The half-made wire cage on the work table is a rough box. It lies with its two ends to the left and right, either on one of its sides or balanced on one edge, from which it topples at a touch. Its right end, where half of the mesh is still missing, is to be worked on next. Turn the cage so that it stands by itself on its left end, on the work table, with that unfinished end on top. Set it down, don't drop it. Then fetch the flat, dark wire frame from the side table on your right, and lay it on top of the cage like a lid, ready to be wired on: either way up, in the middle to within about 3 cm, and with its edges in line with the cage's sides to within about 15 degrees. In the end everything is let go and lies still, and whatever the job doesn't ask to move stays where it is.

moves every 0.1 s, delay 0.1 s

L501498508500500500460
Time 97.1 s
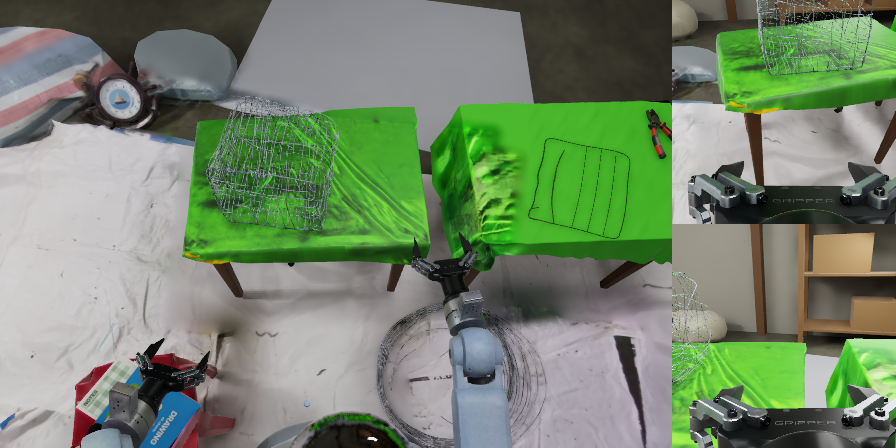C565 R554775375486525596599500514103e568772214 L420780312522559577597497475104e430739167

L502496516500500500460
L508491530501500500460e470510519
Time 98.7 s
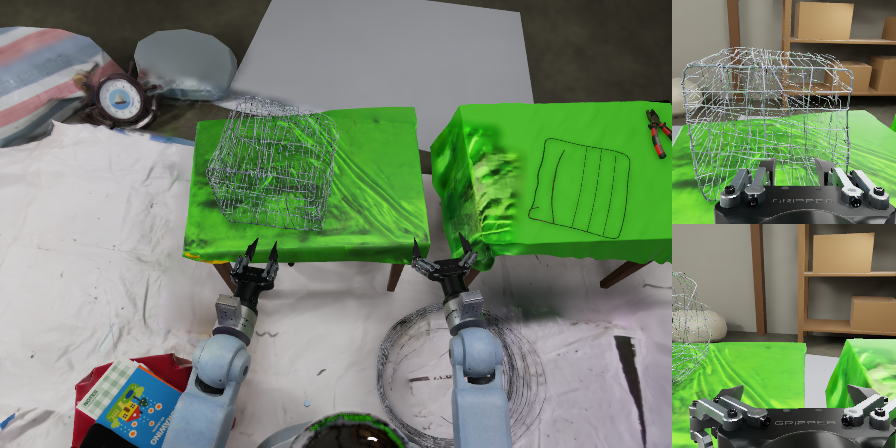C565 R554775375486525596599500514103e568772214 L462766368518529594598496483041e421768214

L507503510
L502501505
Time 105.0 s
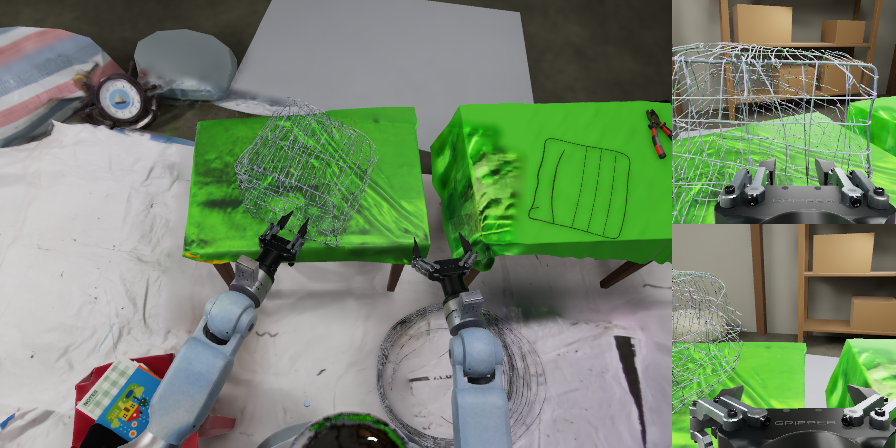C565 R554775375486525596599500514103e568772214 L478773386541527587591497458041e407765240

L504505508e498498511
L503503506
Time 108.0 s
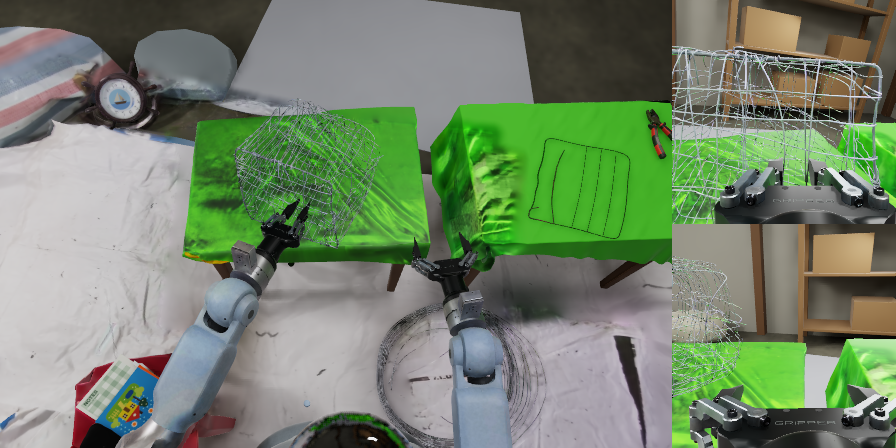C565 R554775375486525596599500514103e568772214 L480762390543523587590476463026e410766244

L497477508498495478490
L495482508497494478490
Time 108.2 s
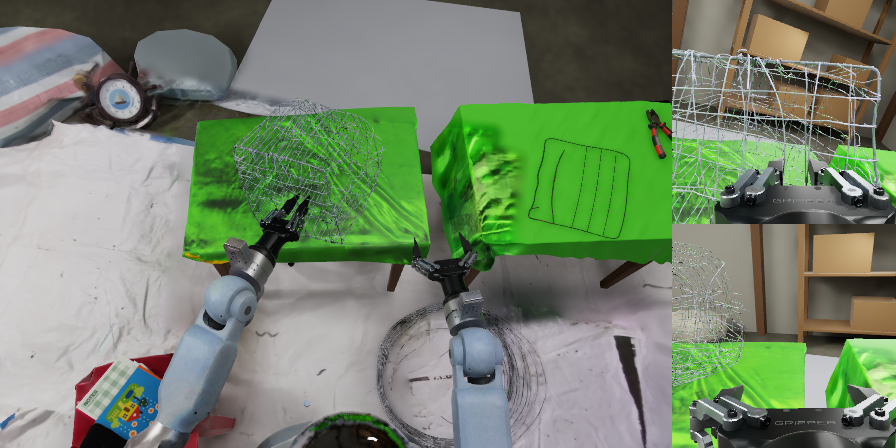C565 R554775375486525596599500514103e568772214 L480757391543518588586461466026e415768244

L495485508497494477490
L495488508497495477490e516506499
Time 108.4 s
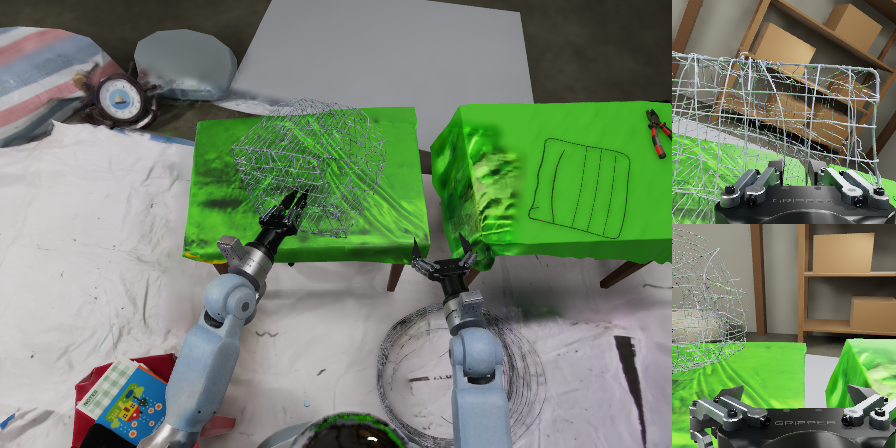C565 R554775375486525596599500514103e568772214 L480754393542514590579446471026e420770243

L494491508497495477490e511504500
L493494508497494478490
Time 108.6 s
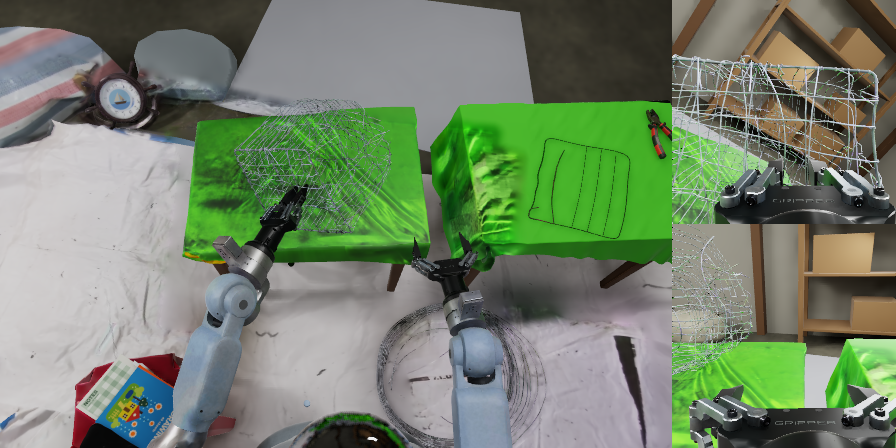C565 R554775375486525596599500514103e568772214 L478752395541509591570433475026e424772243

L495496508496494478490
L494499508496495478490e515504498
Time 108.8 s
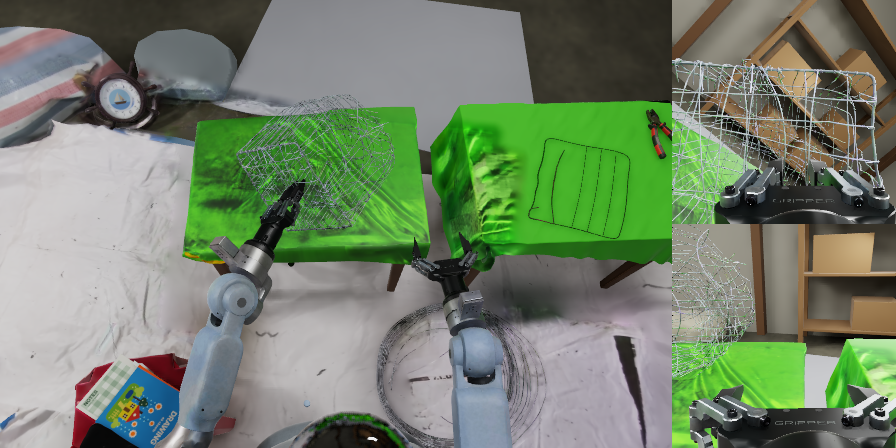C565 R554775375486525596599500514103e568772214 L478751396539506592559422480026e428773242

L492500508497495477490e508502499
L493504508497494478490
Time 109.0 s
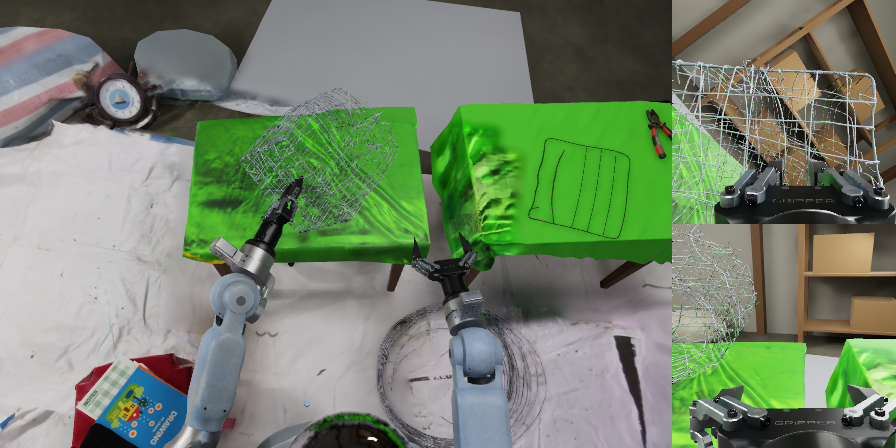C565 R554775375486525596599500514103e568772214 L476751398536502593546413484026e431774242

L496504508497495478490
L494503508497495477490e510502500
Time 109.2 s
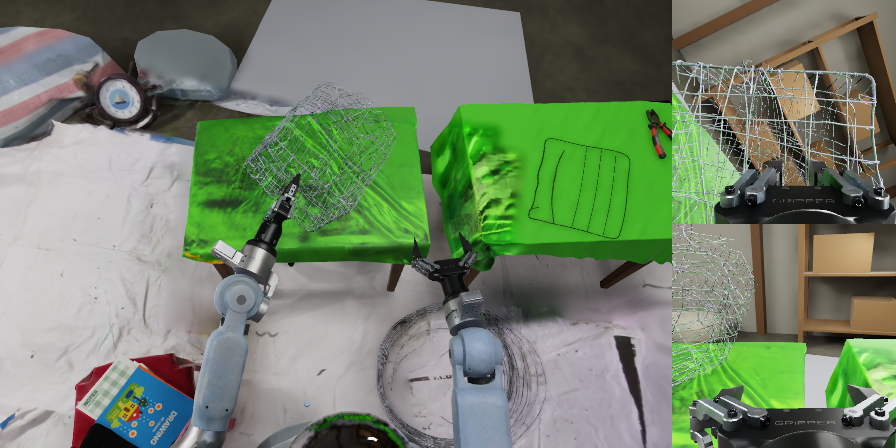C565 R554775375486525596599500514103e568772214 L476752399533500594532406488026e434774242

L491503508497494477490e503500501
L495504506497496481490
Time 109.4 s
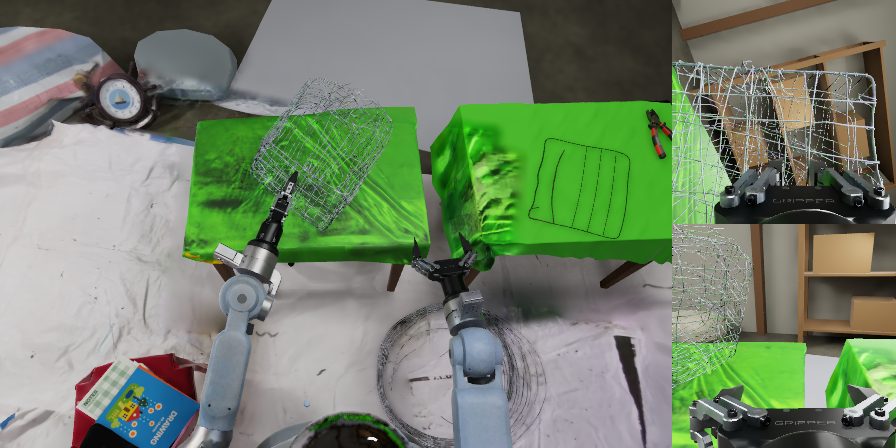C565 R554775375486525596599500514103e568772214 L473753401528497596516402493026e437775242

L498502506498497483490
L495501505499496487490e497499503
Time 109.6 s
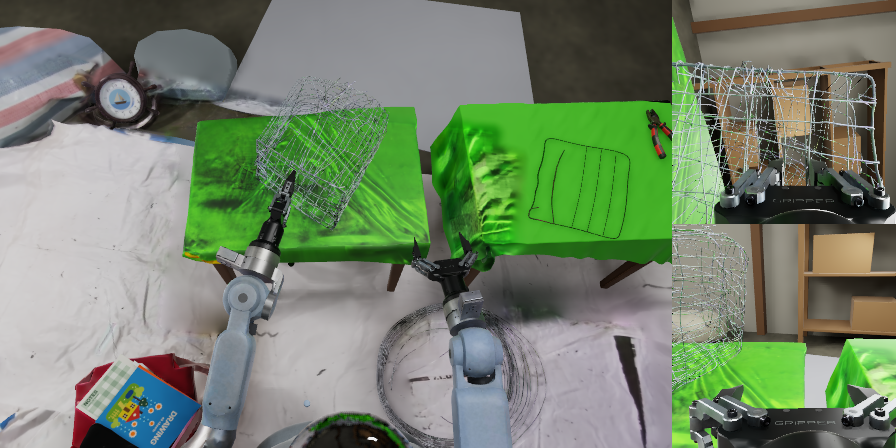C565 R554775375486525596599500514103e568772214 L474754402527496596504400495026e438775242

L494502504499497490490e486498503
L499501502500499495490
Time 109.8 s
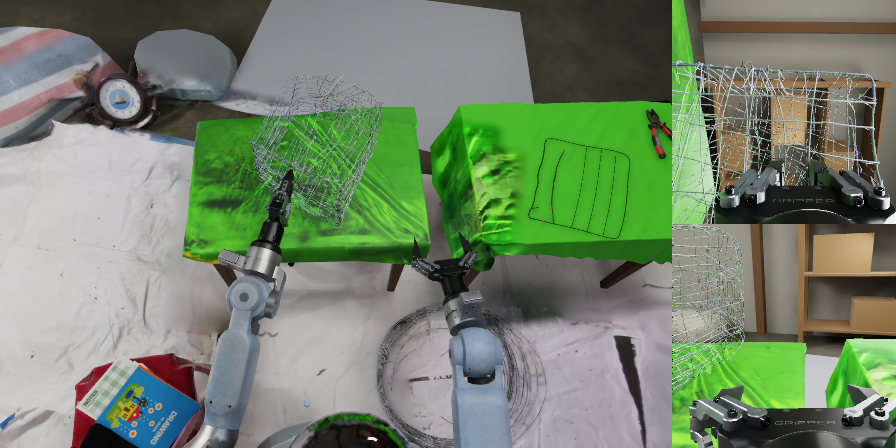C565 R554775375486525596599500514103e568772214 L472755403524496597496400497026e437775242

L501500502501499497490
Le488498503
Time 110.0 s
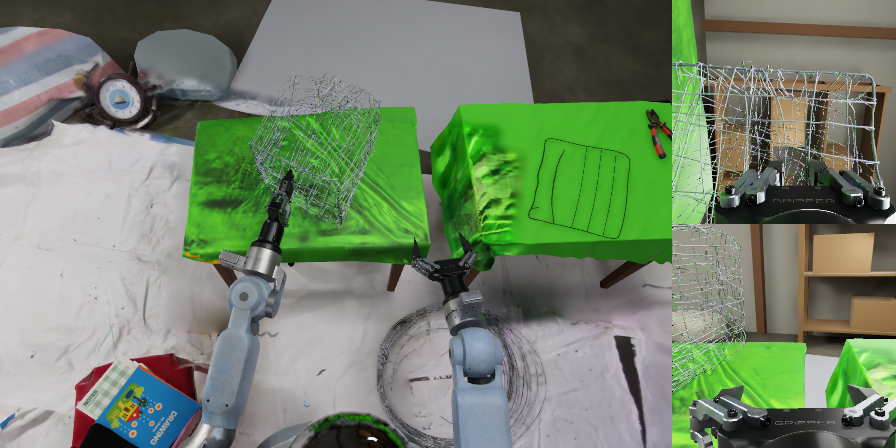C565 R554775375486525596599500514103e568772214 L472755403523495597494400497026e436775243

Le486497503
L501497500
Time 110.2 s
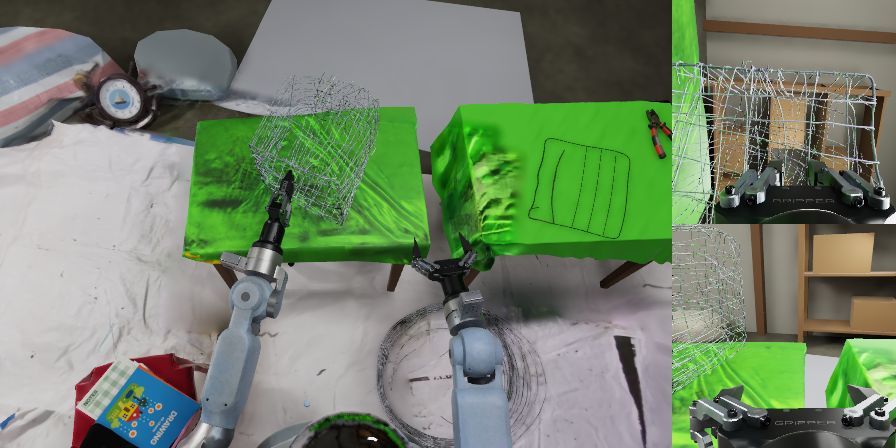C565 R554775375486525596599500514103e568772214 L472756403523496597494400497026e434774243

L501496500
L500496500
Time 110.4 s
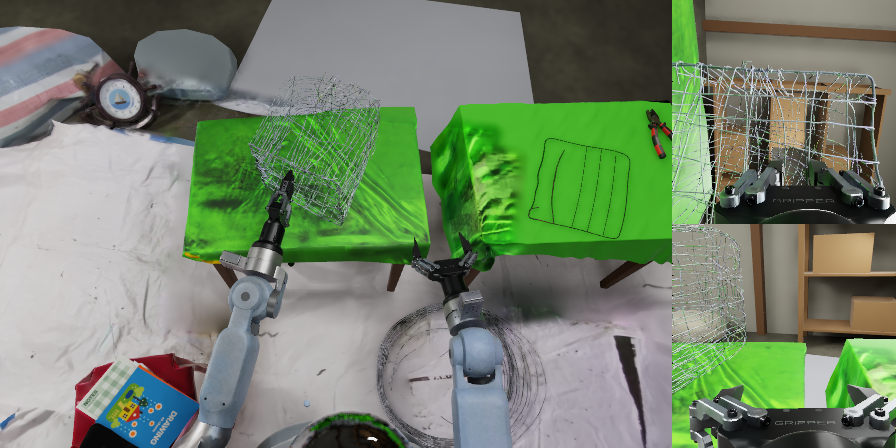C565 R554775375486525596599500514103e568772214 L472756403523495597494400497026e433774243

L499497500
L500498500
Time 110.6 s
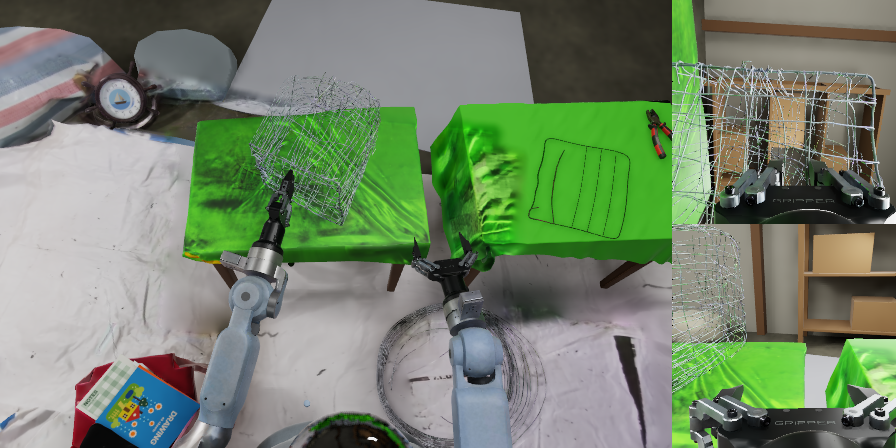C565 R554775375486525596599500514103e568772214 L472755403523495597494400496026e433774243

hold
hold
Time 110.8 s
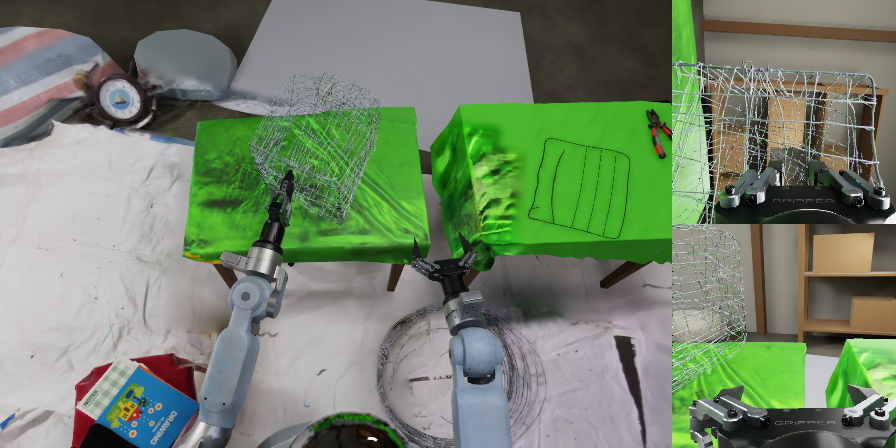C565 R554775375486525596599500514103e568772214 L472755403523495597494400496026e433774243

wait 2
L500502500498500500490
L500504500497500500490
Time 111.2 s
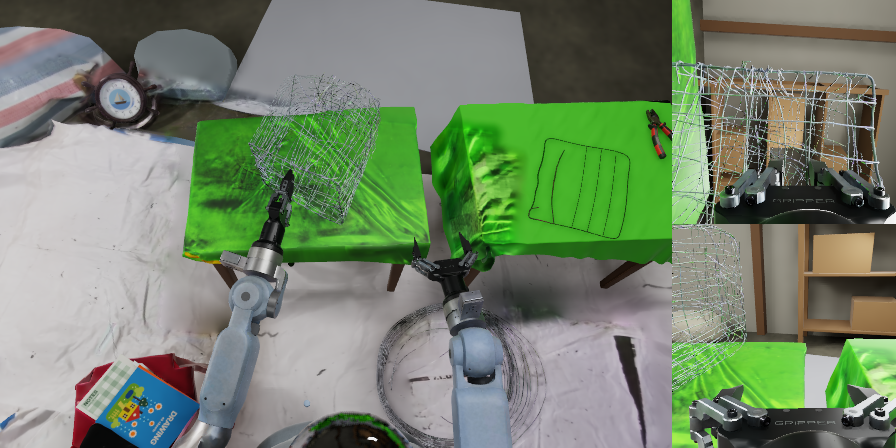C565 R554775375486525596599500514103e568772214 L472755403523496597494400497026e433774243

L500506500495500500490e481495505
L500507500494500500490e476494507
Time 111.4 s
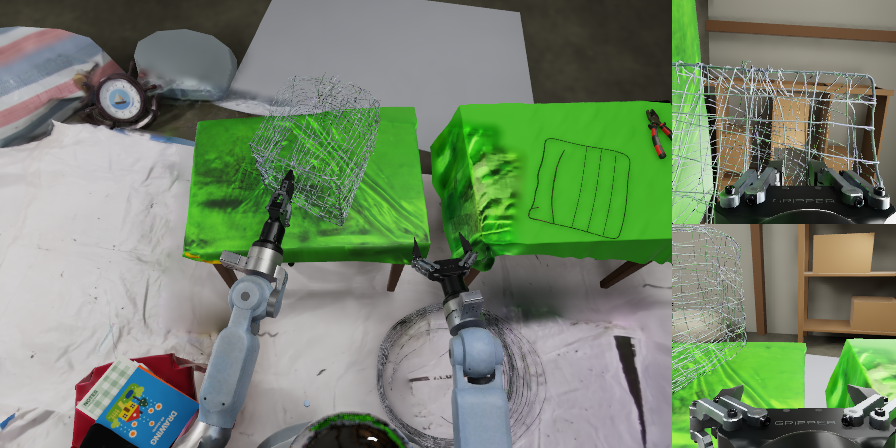C565 R554775375486525596599500514103e568772214 L472757403522499597493400501026e430773244

L501506500494501502490
L503505500494501501490
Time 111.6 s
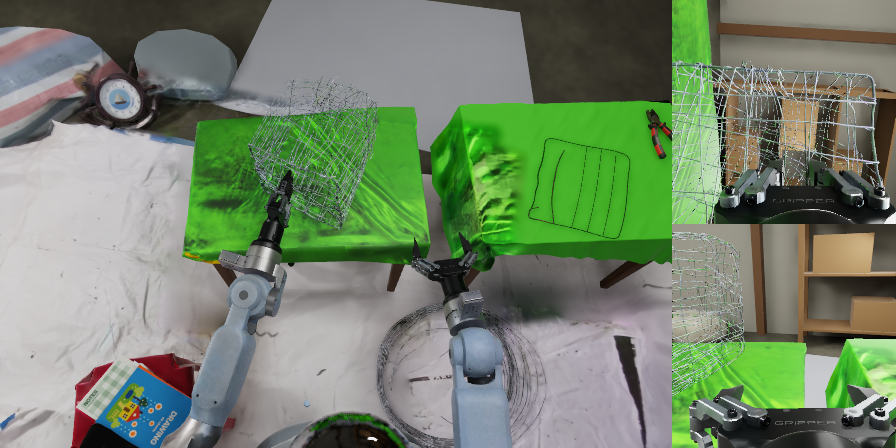C565 R554775375486525596599500514103e568772214 L472758403523503597494400505026e427773245

L500506500494500500490
L500507500494500500490e488496506
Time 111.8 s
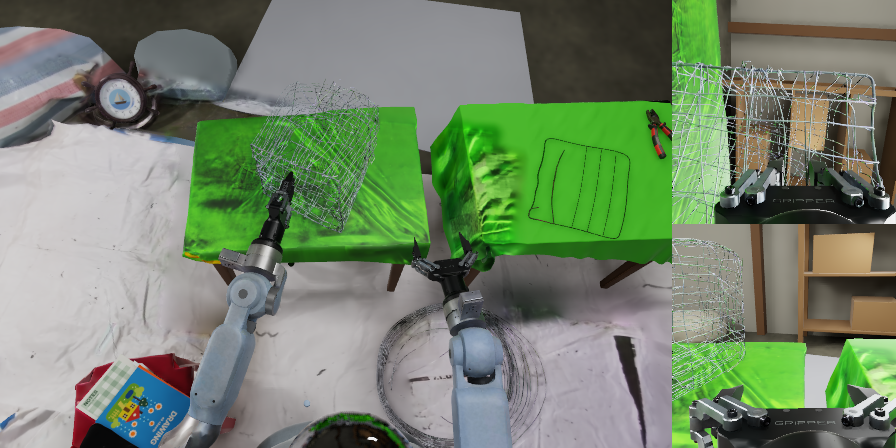C565 R554775375486525596599500514103e568772214 L472759403523508597494401509026e426772246

L499507500497500501490e486495504
L500506500
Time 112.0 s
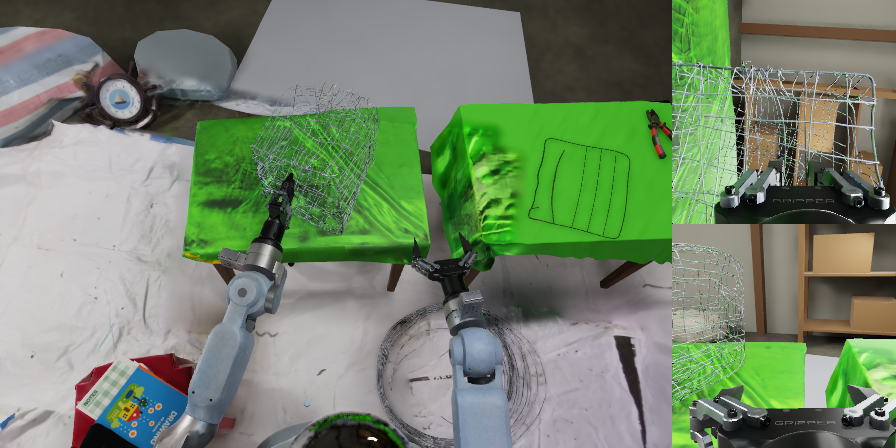C565 R554775375486525596599500514103e568772214 L472760403523510597495401512026e424771247

L502507500
L500507500
